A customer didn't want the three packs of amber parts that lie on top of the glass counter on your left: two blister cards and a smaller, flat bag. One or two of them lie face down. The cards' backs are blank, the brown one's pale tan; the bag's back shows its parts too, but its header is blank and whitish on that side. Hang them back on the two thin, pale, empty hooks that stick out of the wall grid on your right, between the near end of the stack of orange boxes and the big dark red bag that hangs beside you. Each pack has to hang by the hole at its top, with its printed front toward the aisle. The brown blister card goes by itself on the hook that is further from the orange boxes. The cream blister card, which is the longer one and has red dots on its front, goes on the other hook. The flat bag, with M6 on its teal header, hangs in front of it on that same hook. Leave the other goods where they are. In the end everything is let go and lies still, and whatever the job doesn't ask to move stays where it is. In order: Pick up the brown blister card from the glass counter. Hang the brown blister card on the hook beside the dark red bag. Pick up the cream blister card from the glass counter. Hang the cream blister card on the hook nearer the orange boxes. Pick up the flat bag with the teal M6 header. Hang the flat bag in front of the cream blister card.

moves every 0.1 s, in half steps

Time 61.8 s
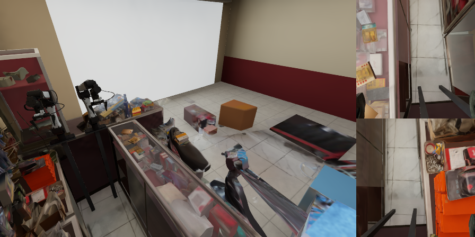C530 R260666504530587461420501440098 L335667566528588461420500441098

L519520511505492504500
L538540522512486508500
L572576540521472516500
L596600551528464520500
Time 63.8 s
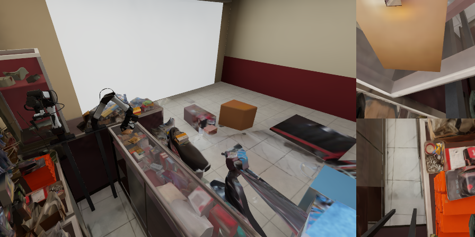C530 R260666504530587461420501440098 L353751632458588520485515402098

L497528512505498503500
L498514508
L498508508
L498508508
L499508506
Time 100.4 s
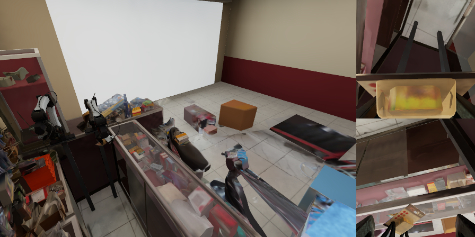C530 R260707528534591522460493591074 L334730545488597520454512412060

R521508507511506496500 L322474460507402508490
R539518516519512493500 L321476473510400511490
R555524523529518489500 L316480488516400514490
R562524524533524486500 L316482497521400516490
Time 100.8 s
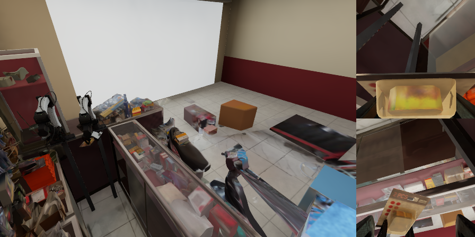C530 R265710530536589529462486591074 L306723539480597513494512401060

R557516520530524487500 L344490503521412516490
R549510518527522490500 L373498508521422516490
R533502511517516492500 L424506511518444513490
R520500505511510494500 L460512515517464510490
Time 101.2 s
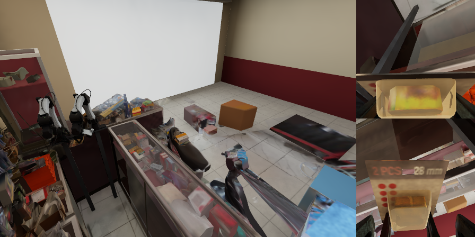C530 R271712533541584535469477592074 L288720538472596510524517404060

R513498501507508494500 L481516513514480509490
R511498501504504495500 L485518513510488507490
R509498500504504495500 L487518514510494507490
R510498498 L487518514510496507490
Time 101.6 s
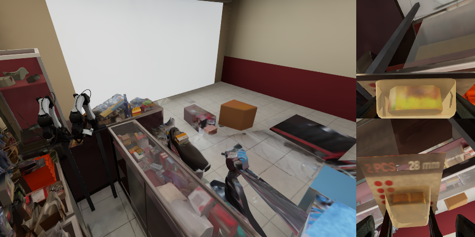C530 R271712533543583536470476592074 L287721538471595510530519406060

R507498499 L490514508506498505490
R505498498 L493512506505498503490
L496510505
L497508501
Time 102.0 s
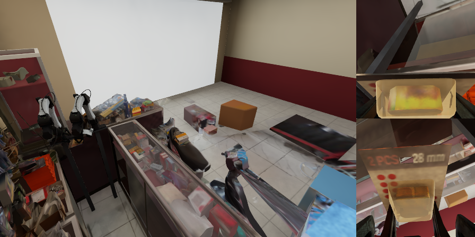C530 R272712533544582536471475592074 L286721539469594511531521407060

L499508502
L500506500
L500506500
L500506500
L500504500
hold
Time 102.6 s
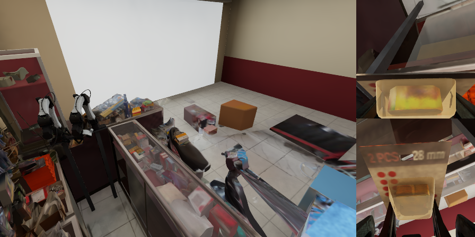C530 R272712533544582536471475592074 L286722539469594512531522407060

hold
hold
hold
R510508502496498500513
R520518505495498497513
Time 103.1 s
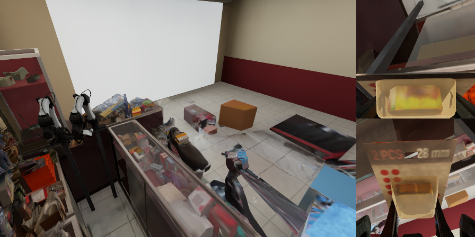C530 R274713532545582534470478593084 L286722539469594512531522407060

R520526514496496500506
R516530523499498502500
R514528522
R511526520
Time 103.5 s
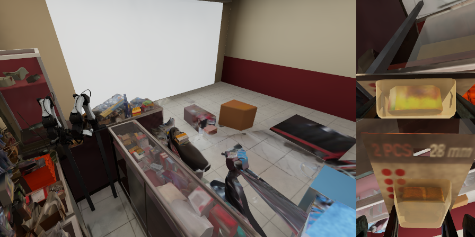C530 R278717533545583533467481593087 L286722539469594512531522407060

R507524519
R504522520
R502524519
R502524519
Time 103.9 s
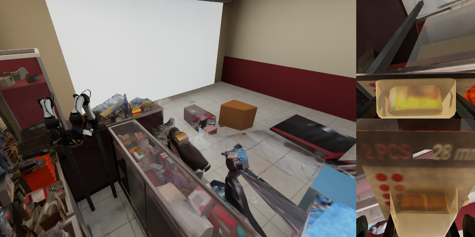C530 R280720535546583533467482593087 L286722539469594512531522407060

R498518514
R494512513
R493508510503500503460
R493508510501500503460
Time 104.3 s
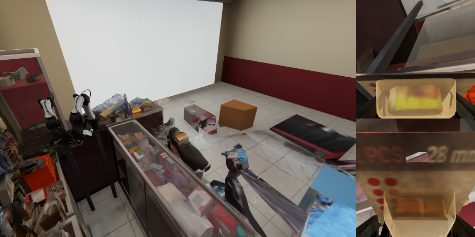C530 R280721536545583533468480593061 L286722539469595511531521407060

R494508508501500503460
R494506504499500502460 L497498505
R494506504499500502460 L497498505
R495504502499500502460 L498498504
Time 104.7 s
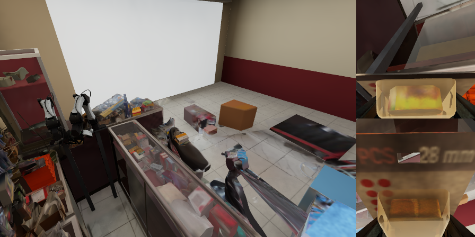C530 R280721537546582535468479592057 L287723539470595512531521407060

R496504500 L497496501
R496502500 L497496501
R496502500 L497496501
R496502498 L496496498
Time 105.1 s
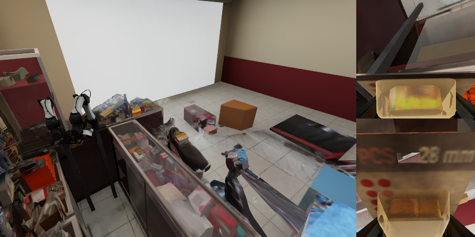C530 R280722537546582535468478592057 L287723539470595512530521407060

R496502498 L498496499
R496502498 L498496499
R496502498 L498498499
R496502498 L496496498
R496502498 L496498498
R497502497
R497502497
R497502497
R496502498
R497502497 L498498499499500502525
L498498499499500502525
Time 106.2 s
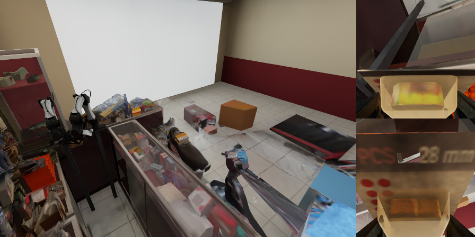C530 R279723536543584533468480593057 L285722539467594512530522407076

L503500499498500499516
R513490506505502494490 L512502499499502493500
R515488507508502493490 L513502500499502493500
R513488506508504493490 L513502500499502493500
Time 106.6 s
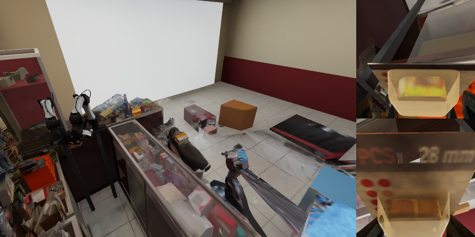C530 R278723536542585532467482593057 L285722539466593512530523408084

R513490506508502493490 L516488499499502493500
R509492504505502494490 L520472496501502494500
R496500500 L536458484494504495500
R482510496 L556452464483508494500
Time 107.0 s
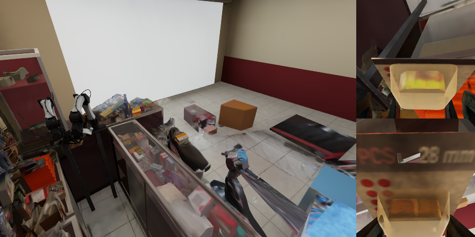C530 R279722537545583534467480592057 L287718539467594512531523408084

R460488497481484509490 L592490448467516491500
R439464498459466517490 L618528435455524488500
R406436479430452523490 L638558434448532483505
R387418448408444524490 L642576451454538481505
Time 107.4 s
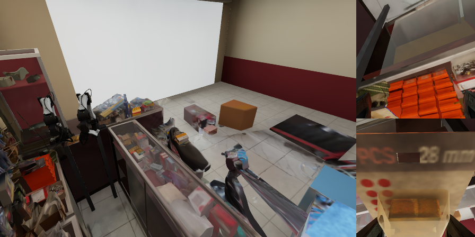C530 R270716539536590526456492589057 L307719527475596485527492404088

R355436427404448531490 L640590472463542476500
R330460415409454540490 L643590482464544473500
R312488425420462554490 L644586498465546466500
R303508445431464563490 L644582507466546460500
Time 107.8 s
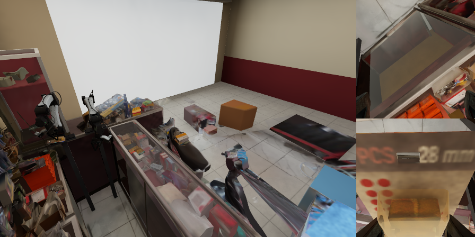C530 R246709527523596486443525578057 L335730522490592463508464407089

R296528470444470580490 L640580525472544456500
R295532481451472592490 L637580537476544452500
R314520494458476606490 L633578555481542445500
R329506503463482615490 L630576566486542441500
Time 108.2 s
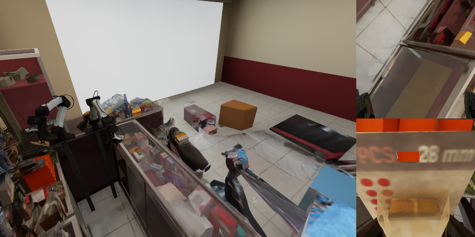C530 R218712521489588453428525565057 L362738527512583446481449416089

R361492504470492603490 L621574582494540438500
R385486506479504589490 L617572591500538434500
R410498505494512561490 L604570605508536431500
R422514506506520540490 L597568615514534427500
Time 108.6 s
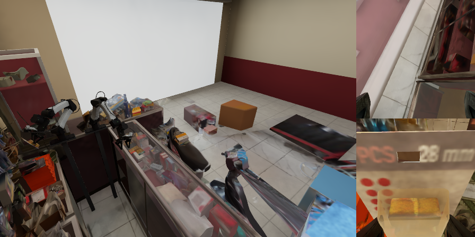C530 R204710519460568438421509561057 L385745542537570439453458422089

R443514509509518524490 L585564625519530425500
R462510511510512516490 L578564633524528423500
R473504512508510512490 L554572608526524439500
R478502510506508511490 L530582582525522456500
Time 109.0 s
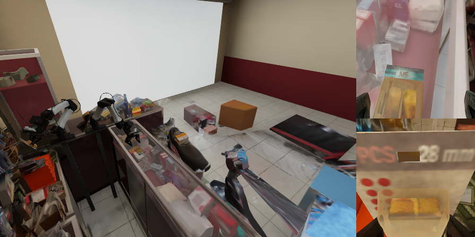C530 R201712519456567441423505563057 L402750563560555441437487424089

R479500508504508511490 L504578539517520477500
R479500508504508511490 L488570512511516490500
R482502510505508509490 L483548499506514496500
R488502508504506506490 L487534499504510500500
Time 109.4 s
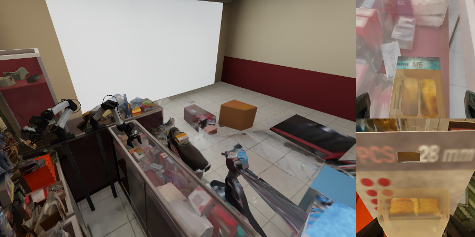C530 R199712520452567443424501565057 L403757565560553441432496427089

R494502504 L489524499502508501500
L491522500502506501500
L491524500
L490524502
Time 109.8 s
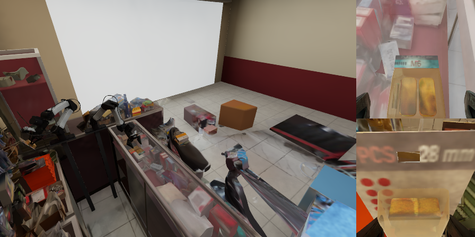C530 R198712520450566444425499566057 L402759565559554440431496428089

L493520501
L497510503
hold
hold
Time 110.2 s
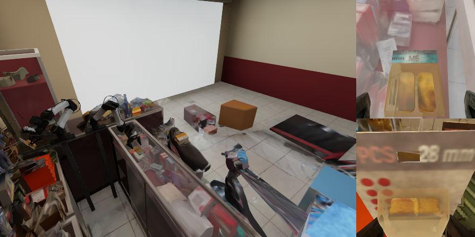C530 R198712520450566444425499566057 L401760565558554439430496429089

hold
hold
R494504495 L503510497502500501500
R488508492502500496490 L510520493504502502500
R484514491505500494490 L511524494
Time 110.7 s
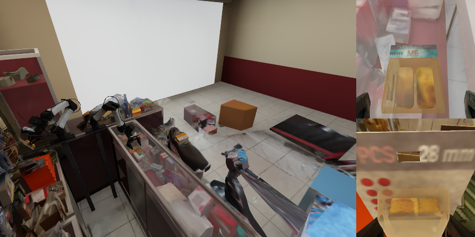C530 R196712519449566445427500568057 L401763566557556440429496429089

R487516490508496493490 L514518493
R492512490505494494490 L514514493
R496508489503494495490 L514512493
R499504488502494496490 L517512492
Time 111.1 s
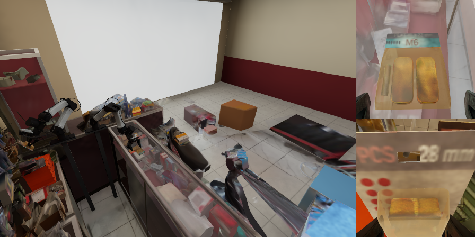C530 R194715518450569448427499568057 L400768566556557440429496430089

R498504490502494496490 L517512492
R499502493 L516506494
R501498494 L509506495
R504496495 L506504496
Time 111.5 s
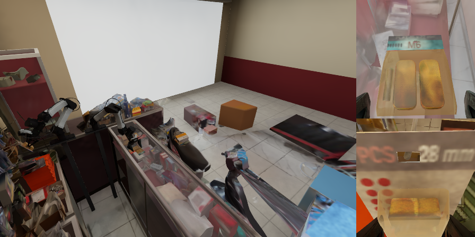C530 R193716517451570448427499568057 L402769565557555439429497430089

R503496497 L506504496
R503496497 L506504496
R503496497 L506504496
R501496498 L503504497
